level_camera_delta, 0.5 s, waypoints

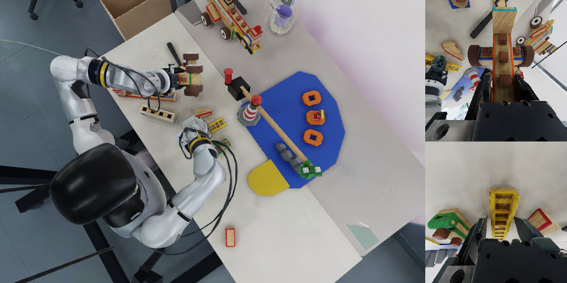R -25 885 207, 24 96 15, -48 -2 88, 47. L -96 714 342, 53 72 45, 2 -54 84, 31. Camera 900, 0 98 19, 100 0 0

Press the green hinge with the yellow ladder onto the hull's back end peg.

R501500500500500500453 L500500500500500500469
